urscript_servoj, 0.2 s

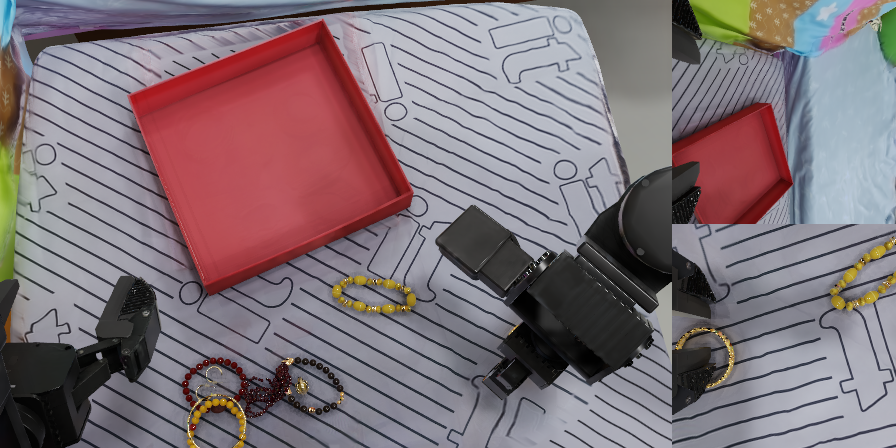R joints -37 -47 65 -107 -115 68 -65, 261 -172 20, 1 0 -100, 57 -82 0, 27. L joints 21 15 18 -160 48 80 18, 367 220 234, 78 -13 -61, -15 -99 2, 82. Camera 160 40 869, 31 -6 -95, -18 -98 0
servoj([-0.6528, -0.8156, 1.1345, -1.8667, -2.0070, 1.1840, -1.1269]) # right
rq_move(173) # right
servoj([0.3708, 0.2701, 0.3099, -2.7945, 0.8297, 1.3952, 0.3217]) # left
rq_move(0) # left

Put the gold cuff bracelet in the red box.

servoj([-0.6453, -0.8079, 1.1378, -1.8555, -1.9898, 1.1835, -1.1134]) # right
rq_move(174) # right
